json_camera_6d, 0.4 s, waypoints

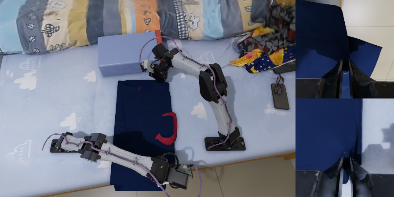R 62 -108 1098, -42 38 82, 7 -89 45, 10. L 65 363 866, 25 40 88, 14 89 -44, 9. Camera 983, -2 -44 -90
{"right": {"position": [0.062, -0.108, 1.098], "rotation": [-0.905, -0.247, -0.345, 0.072, -0.891, 0.449], "gripper": 0.010}, "left": {"position": [0.065, 0.363, 0.866], "rotation": [0.957, -0.238, -0.167, 0.144, 0.887, -0.439], "gripper": 0.009}}

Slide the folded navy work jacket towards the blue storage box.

{"right": {"position": [0.062, -0.109, 1.098], "rotation": [-0.907, -0.243, -0.345, 0.070, -0.892, 0.446], "gripper": 0.000}, "left": {"position": [0.067, 0.359, 0.866], "rotation": [0.955, -0.246, -0.169, 0.153, 0.890, -0.430], "gripper": 0.000}}
